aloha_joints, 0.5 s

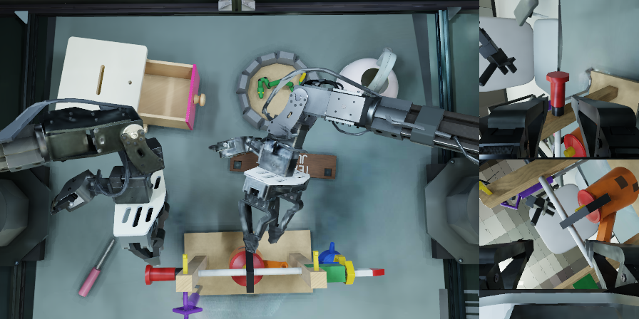R joints -24 16 15 72 84 -4, -45 -42 211, -90 30 -31, 12 -52 -85, 61. L joints 18 4 18 -48 87 -154, -63 123 203, -77 -1 -64, 64 2 -77, 23. Camera 2 -8 858, 12 0 -99, -1 -100 0
[0.310, 0.071, 0.317, -0.830, 1.523, -2.691, 0.38, -0.418, 0.272, 0.254, 1.258, 1.474, -0.065, 0.98]

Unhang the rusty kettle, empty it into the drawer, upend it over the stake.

[0.310, 0.071, 0.317, -0.830, 1.523, -2.691, 0.39, -0.464, 0.485, 0.234, 1.238, 1.672, -0.104, 1.00]
